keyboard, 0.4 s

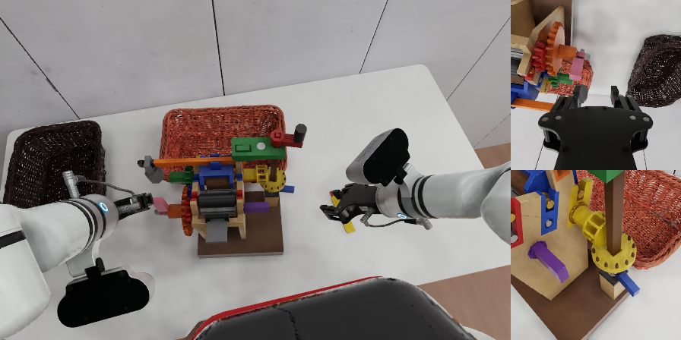R 149 613 241, -42 86 30, 65 5 76, 35. L -203 526 203, -5 88 47, -97 7 -24, 41. Camera 792, 0 89 45, 100 0 0

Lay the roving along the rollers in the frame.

R> d23 f39 s5 k4 e10 l4 L> a15 r21 s37 k8 q8 l3
